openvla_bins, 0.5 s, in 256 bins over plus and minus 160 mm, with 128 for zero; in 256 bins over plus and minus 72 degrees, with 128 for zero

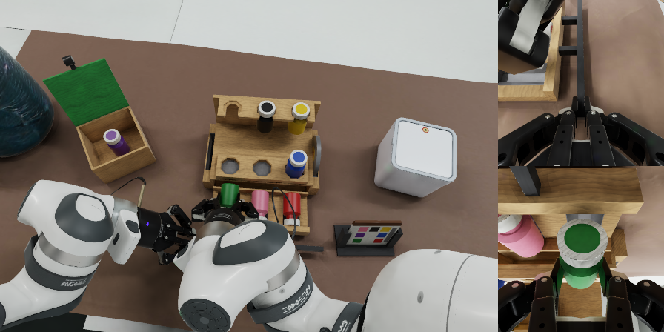R -47 75 733, 3 -36 93, -100 -7 1, 42. L -117 172 733, 73 34 59, -7 90 -42, 11. Camera 777, 1 -42 -91

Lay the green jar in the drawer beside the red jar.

127 138 125 128 128 128 7 128 128 128 128 128 128 0
